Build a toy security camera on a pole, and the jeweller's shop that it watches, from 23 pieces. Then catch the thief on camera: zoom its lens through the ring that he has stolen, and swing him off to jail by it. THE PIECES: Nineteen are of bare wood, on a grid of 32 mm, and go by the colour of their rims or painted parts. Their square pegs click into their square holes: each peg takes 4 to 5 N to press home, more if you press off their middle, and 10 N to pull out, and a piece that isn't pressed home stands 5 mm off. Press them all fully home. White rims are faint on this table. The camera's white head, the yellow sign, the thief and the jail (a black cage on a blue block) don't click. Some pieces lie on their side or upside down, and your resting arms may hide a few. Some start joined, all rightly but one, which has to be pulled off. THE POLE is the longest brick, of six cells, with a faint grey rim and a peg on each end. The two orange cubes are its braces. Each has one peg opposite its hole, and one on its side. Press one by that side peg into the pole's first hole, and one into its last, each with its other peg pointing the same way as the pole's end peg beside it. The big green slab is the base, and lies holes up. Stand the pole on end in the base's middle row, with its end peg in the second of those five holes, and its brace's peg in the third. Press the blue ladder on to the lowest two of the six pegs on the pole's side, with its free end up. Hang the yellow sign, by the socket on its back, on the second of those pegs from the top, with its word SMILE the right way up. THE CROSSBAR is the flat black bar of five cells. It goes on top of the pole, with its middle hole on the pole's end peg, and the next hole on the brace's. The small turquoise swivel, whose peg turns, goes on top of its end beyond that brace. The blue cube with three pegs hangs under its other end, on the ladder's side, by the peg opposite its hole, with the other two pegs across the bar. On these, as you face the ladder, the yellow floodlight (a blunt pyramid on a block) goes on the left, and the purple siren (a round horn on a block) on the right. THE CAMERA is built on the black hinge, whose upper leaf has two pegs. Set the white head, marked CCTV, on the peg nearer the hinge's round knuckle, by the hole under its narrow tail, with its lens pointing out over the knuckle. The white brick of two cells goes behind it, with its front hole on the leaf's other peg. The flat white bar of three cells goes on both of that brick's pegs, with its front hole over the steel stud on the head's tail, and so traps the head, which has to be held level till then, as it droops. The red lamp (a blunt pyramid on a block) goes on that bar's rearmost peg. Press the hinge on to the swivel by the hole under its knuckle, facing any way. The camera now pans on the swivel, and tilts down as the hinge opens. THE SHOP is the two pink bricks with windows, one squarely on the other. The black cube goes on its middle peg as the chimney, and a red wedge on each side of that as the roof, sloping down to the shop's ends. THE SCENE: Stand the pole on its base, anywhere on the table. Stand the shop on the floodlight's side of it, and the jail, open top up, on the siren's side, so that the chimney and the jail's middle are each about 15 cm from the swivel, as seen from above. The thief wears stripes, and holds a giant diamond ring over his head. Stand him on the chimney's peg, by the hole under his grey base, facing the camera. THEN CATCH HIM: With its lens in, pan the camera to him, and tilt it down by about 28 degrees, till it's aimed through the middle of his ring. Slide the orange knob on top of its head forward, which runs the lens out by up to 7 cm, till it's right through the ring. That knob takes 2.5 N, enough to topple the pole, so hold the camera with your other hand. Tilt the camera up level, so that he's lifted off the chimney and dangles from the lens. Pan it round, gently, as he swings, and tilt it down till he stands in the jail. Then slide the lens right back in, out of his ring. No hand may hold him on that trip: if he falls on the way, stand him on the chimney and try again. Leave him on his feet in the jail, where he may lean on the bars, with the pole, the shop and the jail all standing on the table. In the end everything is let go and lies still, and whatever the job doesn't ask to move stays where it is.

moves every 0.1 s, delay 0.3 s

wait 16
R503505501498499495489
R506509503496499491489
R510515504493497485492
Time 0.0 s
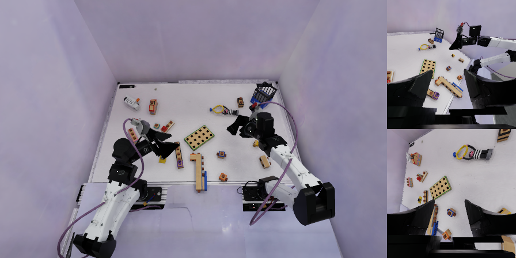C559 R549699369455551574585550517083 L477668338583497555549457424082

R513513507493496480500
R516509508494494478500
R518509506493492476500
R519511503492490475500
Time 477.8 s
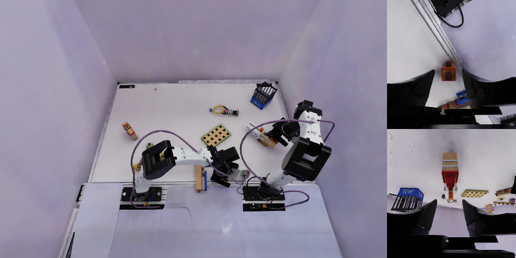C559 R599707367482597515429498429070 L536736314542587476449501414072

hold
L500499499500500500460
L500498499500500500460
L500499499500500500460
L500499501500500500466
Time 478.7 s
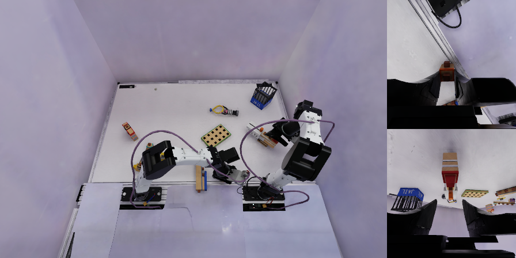C559 R599707367482597515429498429070 L536736313542587475449500414031

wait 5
L501487502
L502475502
L502456503500498500490
L502441503500497498490
L498448508501489499490
L494459512501482500490
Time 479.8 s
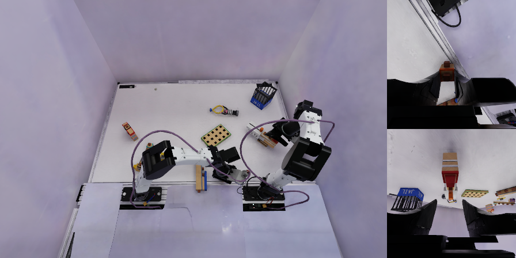C559 R599707367482597515429498429070 L535734313540588475450499414031

L492475516501476501490
L493486519501472502490
L495490523501470501490
L496490525502469499490
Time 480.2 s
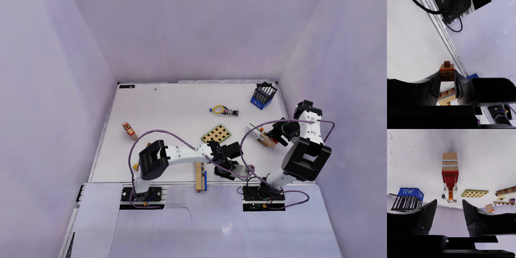C559 R599707367482597515429498429070 L536724314540589479456499410031

L497491527502469498490
L497491527503468496490
L497492526503468495490
L497492525503468494490
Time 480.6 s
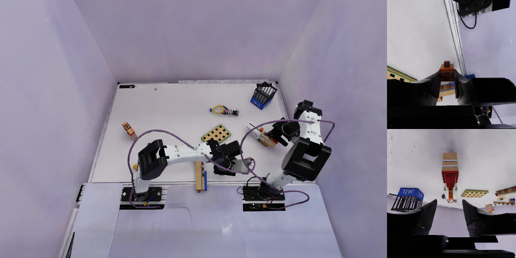C559 R599707367482597515429498429070 L534724318539591488476497403031

L499490525503469493490
L500489526503469492490
L500488525503471492490
L500488524503472491490
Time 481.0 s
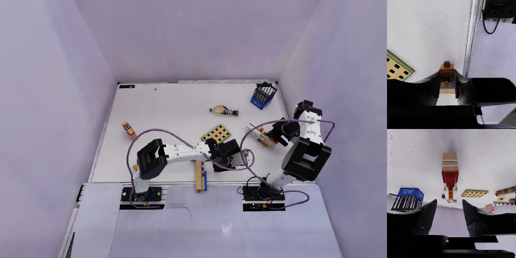C559 R599707367482597515429498429070 L532725324538592502507500400031

L501492523503474491490
L501496522503476491490
L502505519504481491490
L503511517504486492490
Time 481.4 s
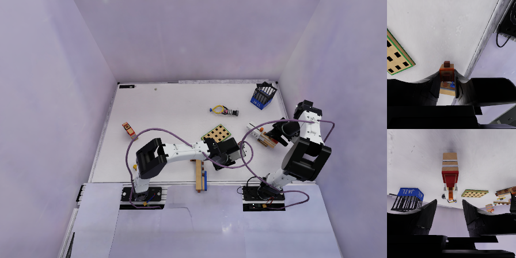C559 R599707367482597515429498429070 L531726328538592512531500405031

L503510514503490493490
L505509512503493493490
L506510512503494494490
L503513511503495495490
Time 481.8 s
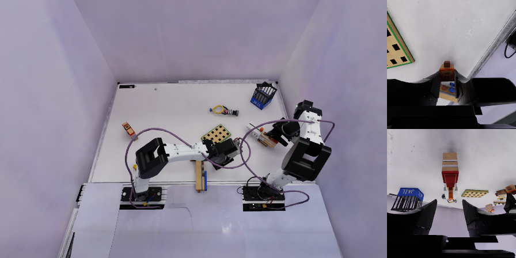C559 R599707367482597515429498429070 L530730330537591519544500410031

L502511510502496496490
L501512509502496497490
L501511509502497497490
L500513509502497497490
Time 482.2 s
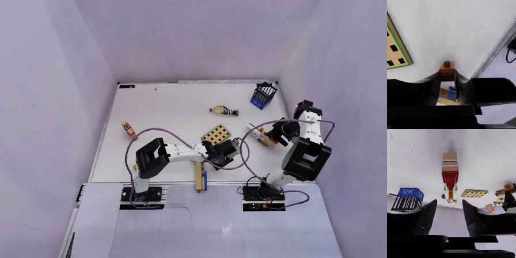C559 R599707367482597515429498429070 L531732331540589521547500412031

L499511509502497498490
L500511509502497498490
L500510509502497498490
L500508509502497498490
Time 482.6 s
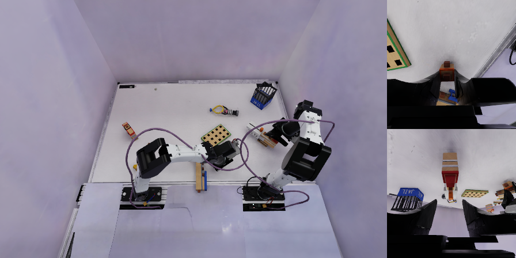C559 R599707367482597515429498429070 L531734331540589521547500412031

L499507508502497498490
L499505508502497498490
L499505508502497498490
L499505508502497498490
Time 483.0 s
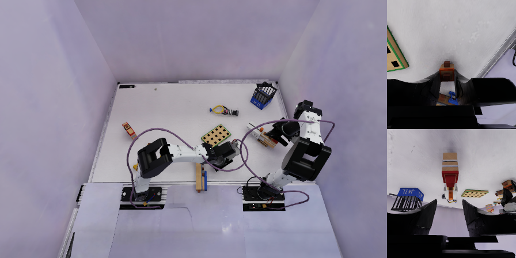C559 R599707367482597515429498429070 L531736331541589521547500412031

L499505508501497498490
L499505508501497499490
L499505508501497499490
L498505507501497499490
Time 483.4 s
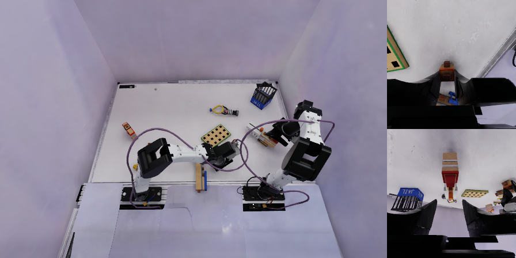C559 R599707367482597515429498429070 L531736331541589521547500412031

L498505507501497499490
L497505506
L497505506501498499540
L498505506501498499540
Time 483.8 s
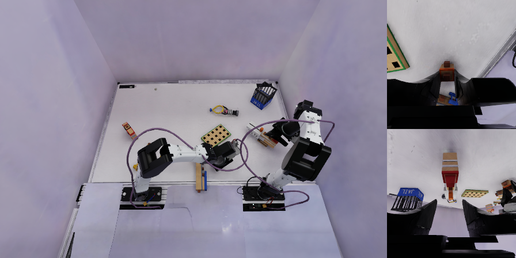C559 R599707367482597515429498429070 L532736332541588522547499412031

L497505506501498499537
L496505506
L496505505
L496504505
L496505505
